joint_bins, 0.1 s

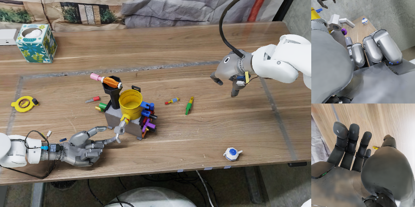R joints 72 -83 -142 -126 -29 4 37, 504 -275 210, -14 5 -99, 89 43 -10, 47, tips -69 134 238, -71 194 236, -92 134 186, -105 129 163, -107 127 139. L joints 46 48 24 -81 -82 63 -27, 405 115 113, -3 -88 48, -21 -46 -86, 47, tips -76 132 220, -75 192 221, -36 153 135, -15 153 131, 1 157 123. Camera 23 -17 876, 55 -3 -84, -5 -100 0

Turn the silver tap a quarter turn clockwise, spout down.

129 128 126 128 128 128 128 135 128 128 128 128 128 128 128 128 128 128 128 128 128 128 128 128 128 127 128 128 128 128 134 128 128 128 128 128 128 128 128 128 128 128 128 128 128 128
